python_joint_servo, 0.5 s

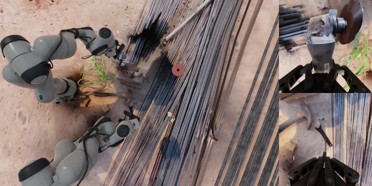R joints 12 -9 -5 -165 -2 156 -30, 348 -202 88, 1 0 -100, 62 -78 1, 1. L joints -13 7 25 -142 -2 147 70, 463 348 82, -3 2 -100, -84 -55 2, 66. Camera 480 -109 1305, 3 6 -100, 92 -40 1
right.servo_j([0.210, -0.163, -0.093, -2.886, -0.040, 2.719, -0.520])
right.gripper.move(0.001)
left.servo_j([-0.235, 0.121, 0.432, -2.479, -0.036, 2.559, 1.215])
left.gripper.move(0.066)

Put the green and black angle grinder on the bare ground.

right.servo_j([0.223, -0.165, -0.098, -2.888, -0.040, 2.719, -0.516])
right.gripper.move(0.000)
left.servo_j([-0.235, 0.091, 0.433, -2.478, -0.040, 2.552, 1.222])
left.gripper.move(0.025)
